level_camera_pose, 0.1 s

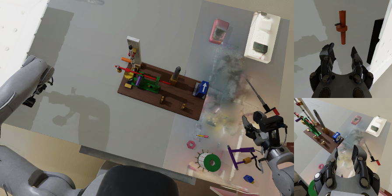R 396 761 94, -27 43 86, 96 0 30, 44. L -567 951 268, -55 84 -5, -79 -49 37, 50. Camera 1031, 0 98 21, 100 0 0
R599690274473543586596500530044 L358738317445584495421451537050

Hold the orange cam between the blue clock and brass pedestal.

L357739317446584493420451535050
